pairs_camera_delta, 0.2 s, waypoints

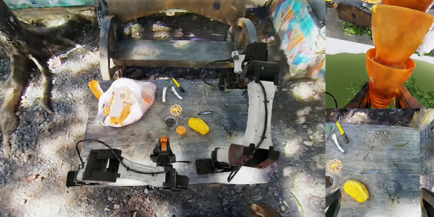R 287 -107 767, -1 -1 100, 100 -8 1, 98. L 7 144 824, 5 -82 57, -98 7 19, 30. Camera 937, -1 -47 -88

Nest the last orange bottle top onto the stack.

R: position x=+0 y=+0 z=+0 grip=+1 | L: position x=-1 y=+1 z=+2 rotation rx=-0.5 ry=-0.5 rz=+0.0 grip=-14
